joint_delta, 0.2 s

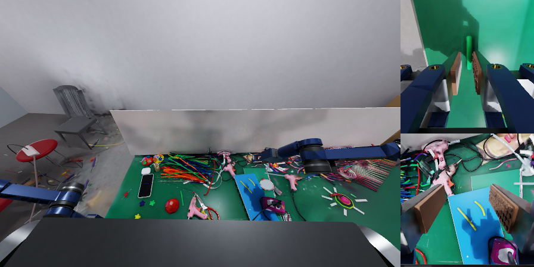R joints -26 20 -127 -137 -49 -84, 449 -329 218, 42 11 -90, -8 -98 -16, 52. L joints 61 21 -119 141 -38 10, 137 447 26, 0 -1 -100, 100 0 0, 14. Torso joints 149. Base. Camera 16 -1 822, 74 0 -68, 1 -100 1

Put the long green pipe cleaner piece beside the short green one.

R500500500500500500501 L492479478490496506499 B500500500
